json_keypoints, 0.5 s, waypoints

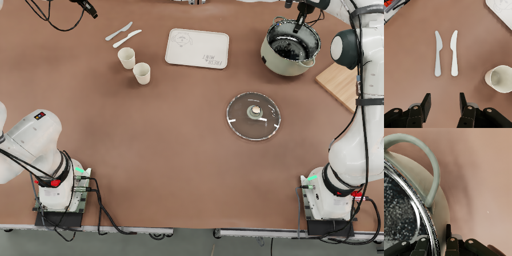R 730 -469 99, -10 3 -100, 93 -35 -10, 19. L 656 465 236, 18 -19 -97, -70 -71 0, 46. Camera -297 24 1180, 41 0 -91, 3 -100 2
{"right": {"points": [741.2, -471.8, 218.3, 711.6, -461.9, 100.8, 747.9, -475.6, 97.0]}, "left": {"points": [633.5, 487.9, 351.3, 632.3, 442.1, 235.6, 678.8, 488.9, 235.4]}}

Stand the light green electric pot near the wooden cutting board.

{"right": {"points": [739.7, -471.0, 204.6, 719.8, -464.2, 86.0, 738.4, -471.3, 84.2]}, "left": {"points": [633.8, 488.0, 351.5, 632.7, 442.1, 235.8, 678.9, 488.8, 235.5]}}
